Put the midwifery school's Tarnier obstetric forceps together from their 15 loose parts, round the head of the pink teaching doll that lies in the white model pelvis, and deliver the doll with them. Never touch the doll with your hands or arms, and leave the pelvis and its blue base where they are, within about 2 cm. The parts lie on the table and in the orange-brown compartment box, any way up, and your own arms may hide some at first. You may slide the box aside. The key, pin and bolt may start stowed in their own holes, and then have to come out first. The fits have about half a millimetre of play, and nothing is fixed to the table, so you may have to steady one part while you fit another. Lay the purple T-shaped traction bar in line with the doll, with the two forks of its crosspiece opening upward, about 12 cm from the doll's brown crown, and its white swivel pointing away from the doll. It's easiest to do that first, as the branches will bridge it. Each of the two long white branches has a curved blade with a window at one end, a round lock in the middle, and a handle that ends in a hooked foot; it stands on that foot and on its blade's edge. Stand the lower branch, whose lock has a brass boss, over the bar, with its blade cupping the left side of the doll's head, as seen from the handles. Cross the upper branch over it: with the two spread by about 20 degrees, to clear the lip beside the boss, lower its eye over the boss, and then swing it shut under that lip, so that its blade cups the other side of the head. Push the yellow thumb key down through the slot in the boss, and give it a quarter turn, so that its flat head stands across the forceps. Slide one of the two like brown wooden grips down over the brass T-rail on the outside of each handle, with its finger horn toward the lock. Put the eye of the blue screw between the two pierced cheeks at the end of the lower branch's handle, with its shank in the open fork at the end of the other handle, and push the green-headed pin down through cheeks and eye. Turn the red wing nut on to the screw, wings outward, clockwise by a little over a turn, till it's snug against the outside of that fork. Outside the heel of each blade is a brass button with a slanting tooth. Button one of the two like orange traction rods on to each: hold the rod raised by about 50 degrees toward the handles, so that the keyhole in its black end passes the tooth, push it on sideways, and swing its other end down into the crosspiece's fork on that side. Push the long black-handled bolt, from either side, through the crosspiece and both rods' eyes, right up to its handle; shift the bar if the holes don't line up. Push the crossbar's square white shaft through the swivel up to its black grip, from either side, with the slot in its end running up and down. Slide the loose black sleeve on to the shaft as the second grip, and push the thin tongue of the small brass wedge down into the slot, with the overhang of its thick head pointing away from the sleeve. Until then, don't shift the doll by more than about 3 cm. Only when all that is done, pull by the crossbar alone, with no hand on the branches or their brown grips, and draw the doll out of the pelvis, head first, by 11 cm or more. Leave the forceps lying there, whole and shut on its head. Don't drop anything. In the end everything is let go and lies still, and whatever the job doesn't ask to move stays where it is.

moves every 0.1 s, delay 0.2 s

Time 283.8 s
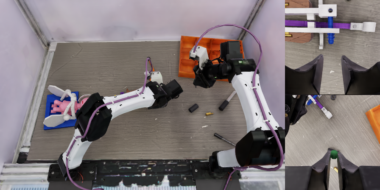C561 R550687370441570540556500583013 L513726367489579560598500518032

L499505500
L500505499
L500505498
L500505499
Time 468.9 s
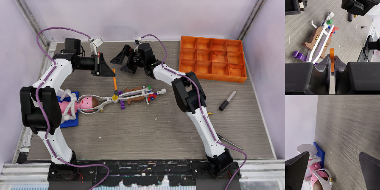C561 R463722421416531545542589517089 L469694387588541524547432443006

R497500500502498502500 L492500508526504515495
R499506500 L492500509527504515495
R500509499 L491499509527504515495
R501508500 L490498511527505516495
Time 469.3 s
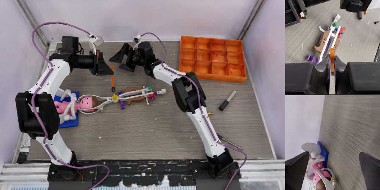C561 R461719421414527544539590522089 L467691387586543529548452427006

R501503500 L489499512527505516495
L489504513525506518495
L488508513523506520495
L487518512518508523495
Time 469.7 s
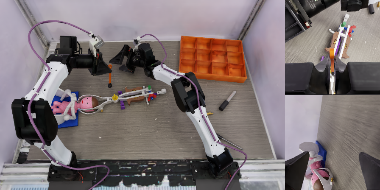C561 R461721421414528543539590521089 L465688388583544534547477415006

L486526511513509526495
L485534508506511527495
L484542507500513527495
L483556502493514527495
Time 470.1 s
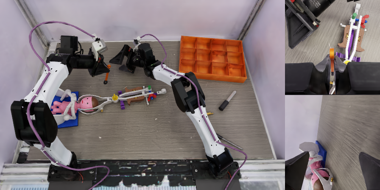C561 R461721421414528543539590521089 L463691389578552535540500408006

L482563496489515527494
L485561492490512522495
L489553492493509517495
L491545494495506512495
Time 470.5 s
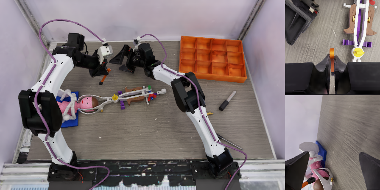C561 R461721421414528543539590521089 L460704390570568521527502404006

L492541495496504509495
L493541497496503508495
L494535500496502507495
L496530500497501506495
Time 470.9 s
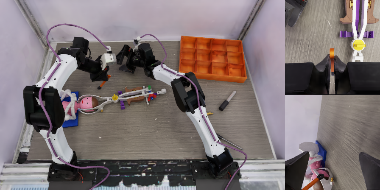C561 R461721421414528543539590520089 L459711387567573516522502402006

L497527498498501506495
R500498501 L498527496498500505495
L499525495498500505495
L499521496499500505495
